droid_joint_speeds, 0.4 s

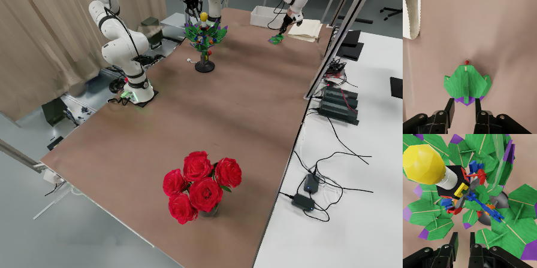R joints -20 -63 83 -106 34 105 118, 117 45 317, 50 -8 -86, -76 -51 -39, 21. L joints 7 33 -10 -95 23 109 -28, 598 592 106, -28 28 -92, 21 -92 -34, 31. Camera 859 -1159 866, -32 51 -80, 86 50 -3

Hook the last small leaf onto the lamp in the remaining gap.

[0.00, 0.00, 0.00, 0.00, 0.00, 0.00, 0.00, 0.76, 0.00, 0.02, 0.03, -0.06, 0.01, 0.08, -0.01, 0.64]
